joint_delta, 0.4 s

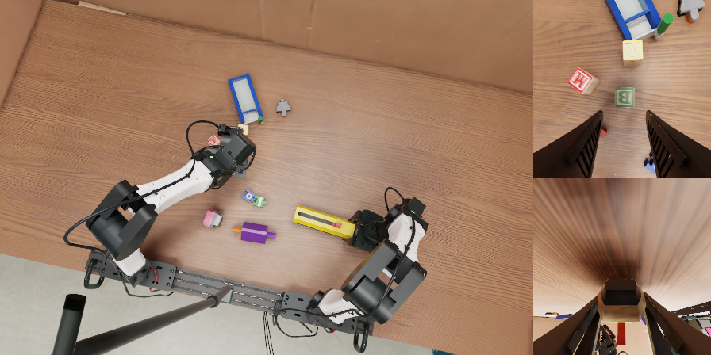R joints -29 103 50 -53 -27 64, 230 -292 23, 4 49 -87, -99 10 1, 50. L joints -33 105 62 -27 -16 -35, 357 71 56, 43 3 -90, 8 -100 0, 53. Camera 55 -100 1172, 23 5 -97, 21 -98 0

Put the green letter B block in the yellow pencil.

R500500500500500500493 L513569498565514517501
